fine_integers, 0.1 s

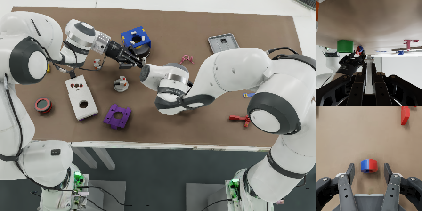R 349 -181 35, 8 -71 -70, -100 -10 -1, 56. L 486 92 100, -26 -88 -39, 96 -27 -1, 11. Camera -181 9 1031, 44 0 -90, 3 -100 2
34876,-18131,3458,18544,-16870,7800,5580,48581,9190,10043,17387,13170,-11560,1142

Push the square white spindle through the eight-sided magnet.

34893,-18972,2296,18626,-17015,7772,5638,48577,9187,10049,17387,13168,-11563,1
